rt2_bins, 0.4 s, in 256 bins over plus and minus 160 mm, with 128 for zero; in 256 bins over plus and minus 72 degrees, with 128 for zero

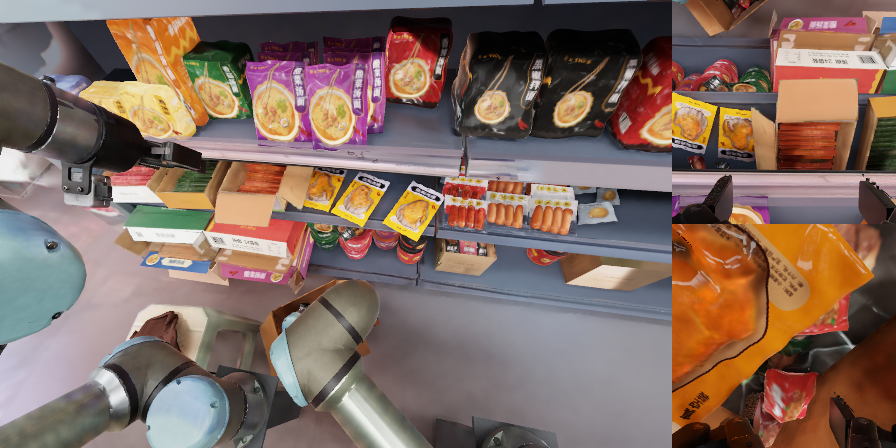R 348 227 163, 42 -6 -90, 22 97 4, 52. L 372 374 978, 50 1 -86, 0 100 1, 87. Camera 85 11 1308, 51 17 -85, 17 -98 -9

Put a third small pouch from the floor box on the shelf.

0 132 128 110 128 128 128 103 128 128 128 128 128 128 2
